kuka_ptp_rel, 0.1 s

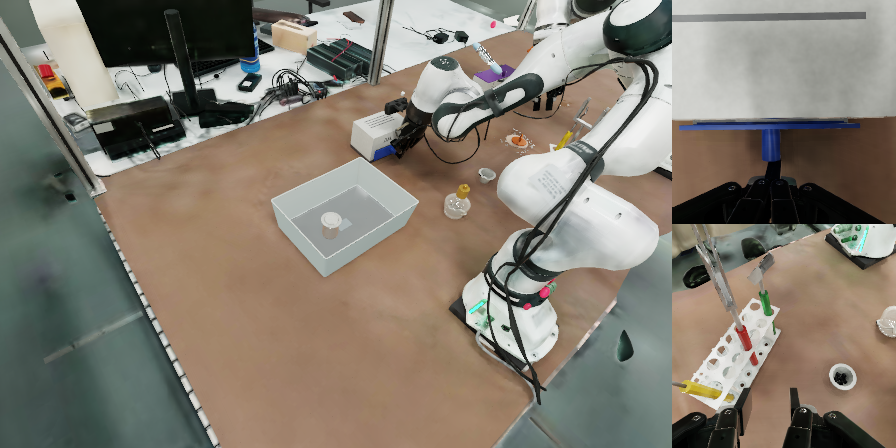R joints 39 17 8 -110 37 113 -120, 293 -19 229, -52 32 -79, 52 85 0, 37. L joints -87 48 59 -127 -73 145 29, 528 318 39, 21 -3 -98, -8 -100 2, 0. Camera -57 1133 788, 48 -45 -76, -62 -78 7

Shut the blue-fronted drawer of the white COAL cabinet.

R: GRIP(37.5)
L: PTP_REL {A1 0.17, A2 0.13, A3 -0.01, A4 0.22, A5 0.03, A6 -0.14, A7 0.00}
L: GRIP(0.0)
